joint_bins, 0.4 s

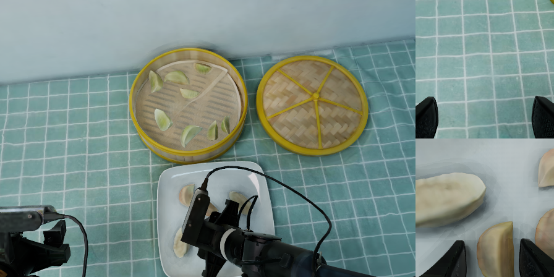R joints 51 104 -47 -25 10 12, 237 -2 25, 32 33 -89, 87 -47 14, 35. L joints -1 58 -34 -12 33 12, 264 268 173, 60 -7 -79, -11 -99 0, 64. Camera 149 8 773, 36 -5 -93, -14 -99 0

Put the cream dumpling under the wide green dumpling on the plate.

115 91 136 166 155 95 91 128 128 128 128 128 128 164
